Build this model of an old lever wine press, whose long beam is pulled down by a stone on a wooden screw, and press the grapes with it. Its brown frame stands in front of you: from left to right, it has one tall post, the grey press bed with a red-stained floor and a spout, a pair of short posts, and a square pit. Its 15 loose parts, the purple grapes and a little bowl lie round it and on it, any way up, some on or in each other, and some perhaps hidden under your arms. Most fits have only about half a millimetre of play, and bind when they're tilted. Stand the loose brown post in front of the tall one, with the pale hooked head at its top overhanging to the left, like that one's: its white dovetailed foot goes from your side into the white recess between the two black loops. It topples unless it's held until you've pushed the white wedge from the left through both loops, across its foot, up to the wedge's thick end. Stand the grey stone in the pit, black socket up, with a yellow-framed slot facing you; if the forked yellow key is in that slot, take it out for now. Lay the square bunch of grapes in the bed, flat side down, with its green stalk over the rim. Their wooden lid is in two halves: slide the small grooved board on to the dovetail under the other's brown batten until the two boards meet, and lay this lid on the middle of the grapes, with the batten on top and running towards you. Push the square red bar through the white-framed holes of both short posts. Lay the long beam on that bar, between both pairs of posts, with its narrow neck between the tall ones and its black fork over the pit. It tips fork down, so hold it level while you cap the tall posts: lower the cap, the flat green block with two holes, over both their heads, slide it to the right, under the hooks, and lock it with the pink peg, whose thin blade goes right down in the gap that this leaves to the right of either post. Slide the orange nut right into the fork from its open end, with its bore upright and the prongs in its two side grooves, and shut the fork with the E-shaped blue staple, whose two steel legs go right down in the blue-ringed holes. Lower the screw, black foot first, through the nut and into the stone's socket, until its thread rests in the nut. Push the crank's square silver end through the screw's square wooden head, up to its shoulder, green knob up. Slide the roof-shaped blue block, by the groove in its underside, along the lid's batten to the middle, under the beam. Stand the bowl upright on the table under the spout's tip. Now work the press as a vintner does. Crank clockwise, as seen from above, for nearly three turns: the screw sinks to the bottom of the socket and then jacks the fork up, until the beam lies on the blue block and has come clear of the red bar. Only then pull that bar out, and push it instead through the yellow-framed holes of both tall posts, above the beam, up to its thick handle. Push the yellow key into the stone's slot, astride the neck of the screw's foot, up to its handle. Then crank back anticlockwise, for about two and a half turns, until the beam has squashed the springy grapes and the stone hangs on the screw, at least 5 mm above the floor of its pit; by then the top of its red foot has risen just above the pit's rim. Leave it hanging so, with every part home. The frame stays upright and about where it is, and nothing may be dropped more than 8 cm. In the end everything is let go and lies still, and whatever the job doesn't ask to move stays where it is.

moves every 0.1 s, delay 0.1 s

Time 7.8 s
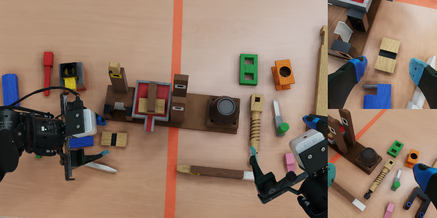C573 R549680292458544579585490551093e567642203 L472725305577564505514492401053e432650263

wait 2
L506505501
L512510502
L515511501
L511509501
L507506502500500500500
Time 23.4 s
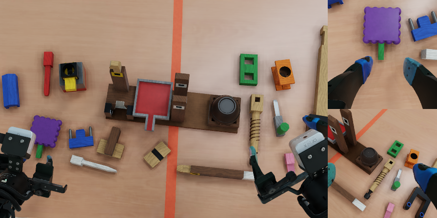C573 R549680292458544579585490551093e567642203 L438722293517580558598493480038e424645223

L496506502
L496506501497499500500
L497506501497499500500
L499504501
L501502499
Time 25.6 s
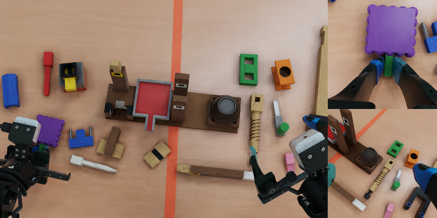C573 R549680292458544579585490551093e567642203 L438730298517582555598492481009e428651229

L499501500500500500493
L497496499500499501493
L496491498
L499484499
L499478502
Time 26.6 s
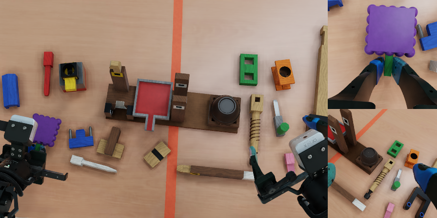C573 R549680292458544579585490551093e567642203 L437725298516582555598493482009e426648227

L500497502
L500497502
L500498501
hold
hold
hold
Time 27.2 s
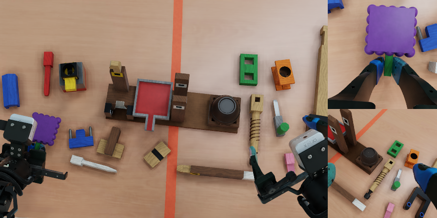C573 R549680292458544579585490551093e567642203 L437724298516582555598493482009e425648227

hold
L509499498503507497493
L518498496506515495493
L523497493507518495493
L524499491506518495493
L524497493507517494493
L523497495508517494493
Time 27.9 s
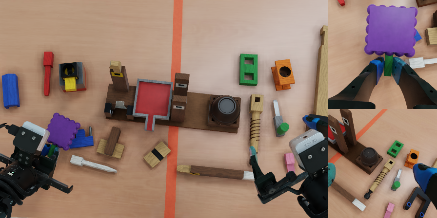C573 R549680292458544579585490551093e567642203 L448722297539572557588488455009e424647227

L523496496508517494493
Re505497501 L523496496508517494493
Re506497501 L524496496508518494493
L525497495508517493493
L525496495508517493493
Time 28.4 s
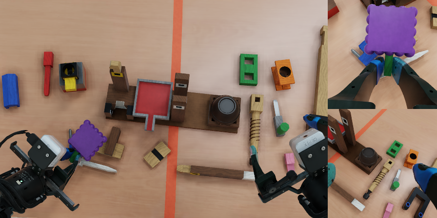C573 R549680293458544579585489551093e568642204 L459720295561560552571488431009e424648230

L525497495507517494493
L525496495507517494493
L525496496508517493493
L525496495508517493493
L525496495508517493493
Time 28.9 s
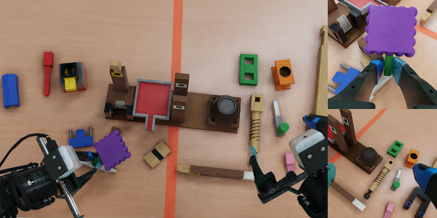C573 R549680293458544579585490551093e568641203 L472717293581546537545493411009e426650236

L525496495507517493493
L524496496507517494493
L524496497508517494493e509506525
L524496497509517494493
L528500497507516495493
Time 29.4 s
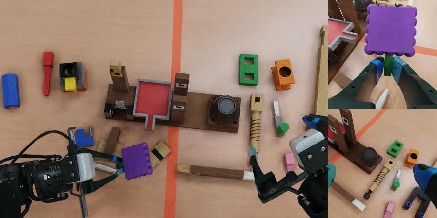C573 R549680293458544579585490551093e568641204 L486715290594531514513504401009e431654246

L531502500505512496493
R491505498501492502483 L520501501503507497493
R482510495503484503483 L507500501501503499493
R480515494503481503490
R480515495503481504500e519501522
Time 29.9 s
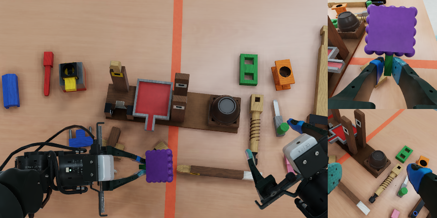C573 R543683291443539573576490564077e571642207 L494715290597526505503508400009e436657252

R480515495502481504500e520501526
R480515494502481503500
R480514495503482504500
R480514496503482504500
R481514496503481504500e508507533
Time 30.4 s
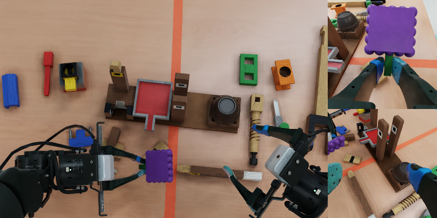C573 R534689289422531554554491584076e576644217 L494715290596526505502508400009e436657252

R481513496503481504500e508506535
R481515496503481503500
R478514497503482504500
R477513497503482505500
R478512497504482504500e490510536
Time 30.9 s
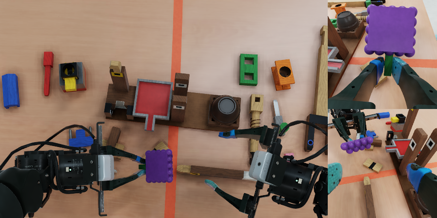C573 R523697287405521523521488597076e576650234 L494715290596526504502508400009e436657252

R480512498504483504500e489508538
R481512498504483503500
R487508500502489501500
R489505503501494500500
R489503502501496501500
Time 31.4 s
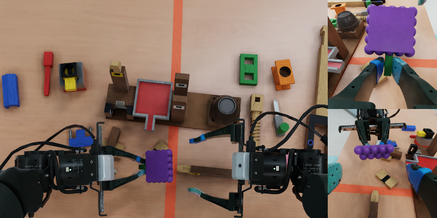C573 R516702286401516502499485599076e571654247 L494715290596526504502508400009e436657252

R487502501501496501500
R490502501501497500500
R492501502501498500500
R491501501501498501500
R491501501501497501500e496499511
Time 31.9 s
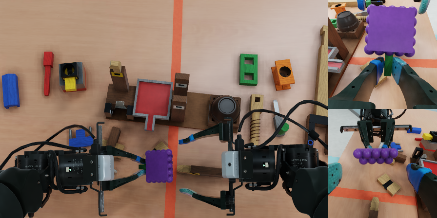C573 R511703286401515498495484599076e568655249 L494715290596526504502508400009e436657252

R492501501e497498512
R495501502
R498501502
R499500502
R498500502
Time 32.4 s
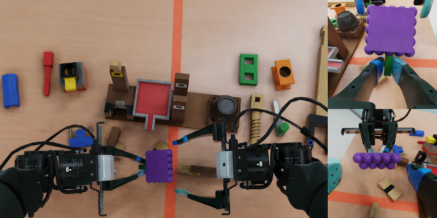C573 R509703286401514495493484598076e567655252 L494715290596526504502508400009e436657252

R498500502
R498500502
R499500502
hold
hold
hold
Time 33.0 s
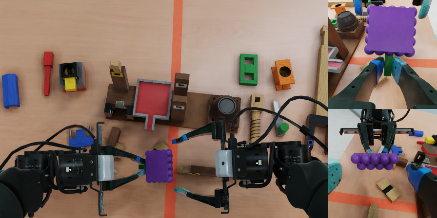C573 R509703286401514495493484598076e567655252 L494715290596526504502508400009e436657252

hold
R494501500
R489503500
R488502499
R494502500
R495501500
R494501500
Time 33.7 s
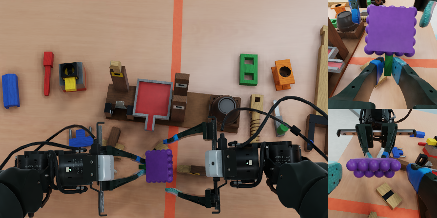C573 R505704286401514495493484598076e565656253 L494715290596526504502508400009e436657252

R492501500
R493501500
R495501500
R495501500500499500500e498499507
R497501500500499500460e499498506
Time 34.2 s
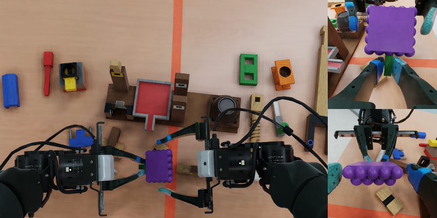C573 R502705286401513495493484598076e563657253 L494715290596526504502508400009e436657252

R499501499500499500460
R500500500500500500460
R500500500500500500460
R500500500500500500460
R500500500500500500460
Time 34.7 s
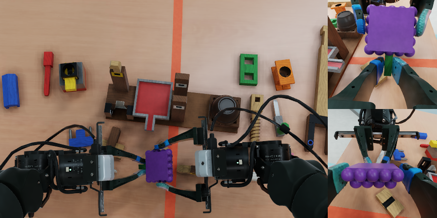C573 R501705286401514494492484598058e563656255 L494715290596526505502508400009e436657252

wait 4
L500500500500500500517
L500500500500500500517
L500500500500500500513
hold
hold
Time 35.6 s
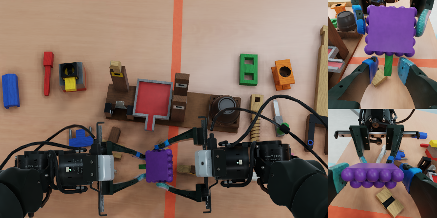C573 R501705286401514494492484598058e563656255 L494715290596526505502508400024e436657252

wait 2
L493498499500499499500
L486496498
L487497498
L489498498
L491497498
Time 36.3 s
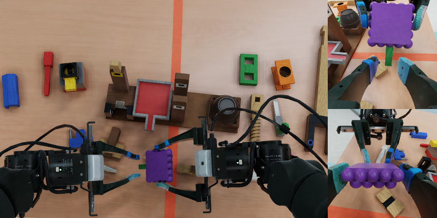C573 R501705286401514494492484598058e563656255 L490714289596526505502509400024e434656252

L491497498
L491499498
L492498498
L492498499
L491499498
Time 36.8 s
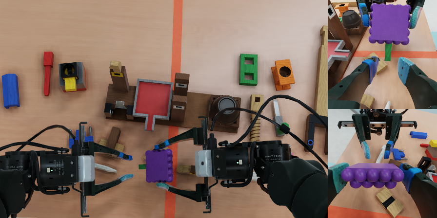C573 R501705286401514494492484598058e563656255 L486713289596526505502509400024e432654251

L494499499
L497500499
hold
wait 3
R500496501492504499490
R500493503485507497490
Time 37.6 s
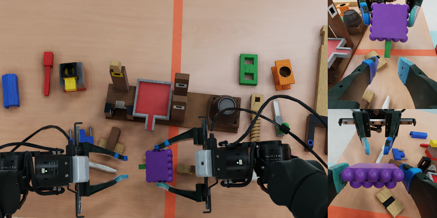C573 R501705287401516496494487599058e564656254 L485712288597526505502509400024e431654251

R499489502482508497490
R498489502483507497490
R497489502483507497490e512494495
R498490503483507497490e514491501
R498491500483505496490
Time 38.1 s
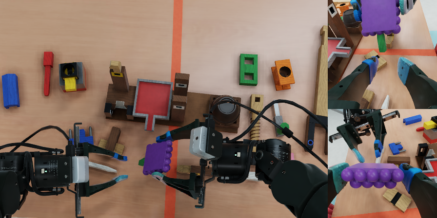C573 R501701289403521506510519598058e568655250 L484712288597526505502509400024e431654251

R497490502484505496490
R497489502484506496490
R498489504484507496490
R498488506485507496490e510490508
R498489506485507496490e509489511
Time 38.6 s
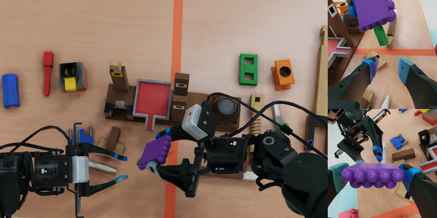C573 R499696291405530510524547585058e572652251 L484712289597526505503509400024e431654251

R498490506485506495490
R497490504484506496490
R497491504484506497490
R497491505484507496490
R496491506484507496490
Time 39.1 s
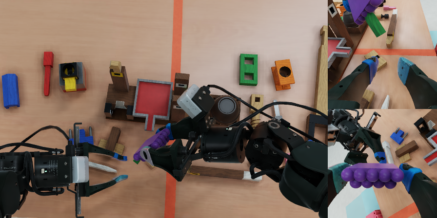C573 R498693294409540511537566565058e574649254 L484712289597526505503509400024e431654251

R494488508485507497490
R494489509485507497490e490509498
R493490509485507497490e486513496
R494493509483509498490 Le497497504
R496496509482509497490 Le497497504
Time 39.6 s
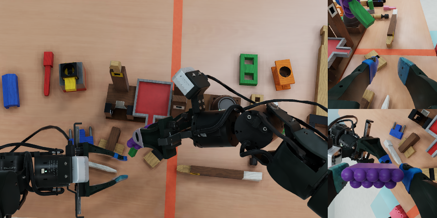C573 R496689298414550510549578538058e570652255 L484712289597525505503508400024e431654251

R496496510483508497490 L500501498
R496498510483508497490
R495499509483509497490
R495499510483509496490
R494498510483508497490
